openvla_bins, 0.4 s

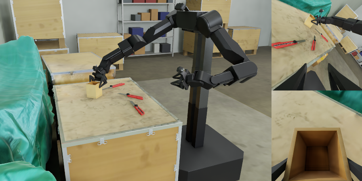R -290 -34 1701, -33 82 -46, -91 -14 39, 79. L 219 -58 1382, -76 4 65, 33 -84 43, 40. Base. Camera 628, 0 -94 -34

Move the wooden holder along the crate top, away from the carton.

127 122 116 126 138 126 153 128 128 128 128 128 128 102 128 128 128
